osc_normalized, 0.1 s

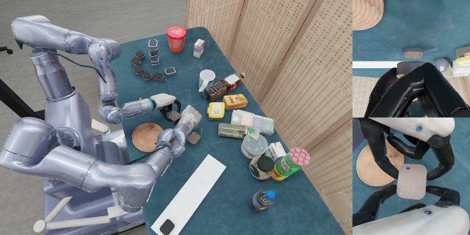R 420 -38 105, -43 41 -80, 79 60 -11, 47, tips 8 92 122, -2 131 144, -13 80 91, -31 83 85, -46 81 73. L 405 -16 103, 37 -57 -73, 84 54 1, 46, tips 13 93 120, 31 132 139, 33 73 86, 42 80 64, 57 79 56. Camera 252 -503 907, 17 50 -85, 95 -32 0

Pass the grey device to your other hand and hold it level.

[0.000, 0.000, 0.000, 0.000, 0.000, 0.000, -0.15, 0.000, 0.000, 0.000, 0.000, 0.000, 0.000, 0.000, 0.000, 0.000, 0.000, 0.000, 0.000, 0.000, 0.000, 0.000, 0.000, 0.000, 0.000, 0.000, 0.000, 0.000, 0.49, 0.000, 0.000, 0.000, 0.000, 0.000, 0.000, 0.000, 0.000, 0.000, 0.000, 0.000, 0.000, 0.000, 0.000, 0.000]
